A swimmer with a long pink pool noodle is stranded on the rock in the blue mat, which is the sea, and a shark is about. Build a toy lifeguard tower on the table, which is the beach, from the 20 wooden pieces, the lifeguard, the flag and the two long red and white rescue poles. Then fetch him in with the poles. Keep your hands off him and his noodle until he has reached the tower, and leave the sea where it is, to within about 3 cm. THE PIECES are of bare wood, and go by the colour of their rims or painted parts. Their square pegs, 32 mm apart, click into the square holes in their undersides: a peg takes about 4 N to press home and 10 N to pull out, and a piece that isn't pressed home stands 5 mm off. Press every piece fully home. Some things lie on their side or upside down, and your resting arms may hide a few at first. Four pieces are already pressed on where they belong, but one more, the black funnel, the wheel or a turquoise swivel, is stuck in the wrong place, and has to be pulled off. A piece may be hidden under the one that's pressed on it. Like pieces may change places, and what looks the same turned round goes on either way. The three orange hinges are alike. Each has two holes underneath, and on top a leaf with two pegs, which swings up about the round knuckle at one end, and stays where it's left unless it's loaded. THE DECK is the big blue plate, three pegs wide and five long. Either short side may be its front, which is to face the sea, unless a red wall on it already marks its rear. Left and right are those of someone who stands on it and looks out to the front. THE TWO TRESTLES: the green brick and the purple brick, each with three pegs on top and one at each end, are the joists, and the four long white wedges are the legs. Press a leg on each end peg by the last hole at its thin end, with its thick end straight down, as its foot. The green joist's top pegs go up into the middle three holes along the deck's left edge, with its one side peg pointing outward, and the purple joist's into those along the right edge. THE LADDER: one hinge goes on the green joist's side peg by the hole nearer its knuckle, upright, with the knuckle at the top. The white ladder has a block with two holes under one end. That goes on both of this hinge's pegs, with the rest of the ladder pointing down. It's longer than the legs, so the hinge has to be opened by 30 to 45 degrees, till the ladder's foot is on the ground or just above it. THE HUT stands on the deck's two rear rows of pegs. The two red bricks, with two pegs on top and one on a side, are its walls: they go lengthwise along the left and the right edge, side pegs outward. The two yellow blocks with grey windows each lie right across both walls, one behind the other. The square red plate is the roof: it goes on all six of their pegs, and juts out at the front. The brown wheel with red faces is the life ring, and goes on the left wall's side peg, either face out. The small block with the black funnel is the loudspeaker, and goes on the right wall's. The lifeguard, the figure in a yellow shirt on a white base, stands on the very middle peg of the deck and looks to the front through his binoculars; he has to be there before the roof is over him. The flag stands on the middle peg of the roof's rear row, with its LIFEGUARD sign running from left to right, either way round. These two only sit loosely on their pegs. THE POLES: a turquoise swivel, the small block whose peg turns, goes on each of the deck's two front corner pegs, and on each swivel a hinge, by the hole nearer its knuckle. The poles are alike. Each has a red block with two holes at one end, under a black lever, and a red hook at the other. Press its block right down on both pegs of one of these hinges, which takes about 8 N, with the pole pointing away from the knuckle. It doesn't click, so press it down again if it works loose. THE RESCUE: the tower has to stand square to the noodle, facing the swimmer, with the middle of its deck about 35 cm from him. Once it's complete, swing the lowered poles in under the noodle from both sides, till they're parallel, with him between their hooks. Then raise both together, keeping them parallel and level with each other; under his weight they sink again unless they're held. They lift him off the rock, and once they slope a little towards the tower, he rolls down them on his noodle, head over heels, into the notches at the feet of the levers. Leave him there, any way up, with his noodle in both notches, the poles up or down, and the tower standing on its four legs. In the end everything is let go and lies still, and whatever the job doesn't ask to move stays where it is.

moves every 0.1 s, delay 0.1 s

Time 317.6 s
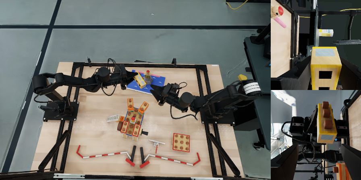C565 R522699345415500552500600501054 L502702368597504525503400505031

R496500503 L502497495501502498490
R496501502 L502498495
R497500502 L501498496501501498490
R497500502 L502498495
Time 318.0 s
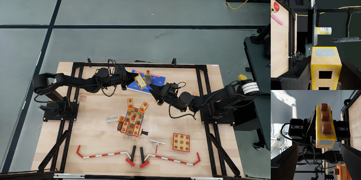C565 R521699346415500552500600500054 L503702366597502523501400504031

R497500502 L501497496501501498490
R497500502 L502498496501502498490
R497500502 L502498496
R497500502 L502499496500501499490
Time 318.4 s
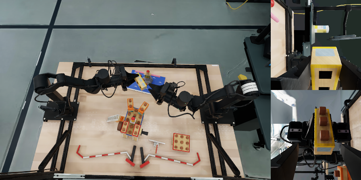C565 R519699346415500553500600500054 L504701364598498521498400503031

R496499502 L502499496501501498490
R496500502 L501498496
R497501502 L501498495501502498490
L501499497
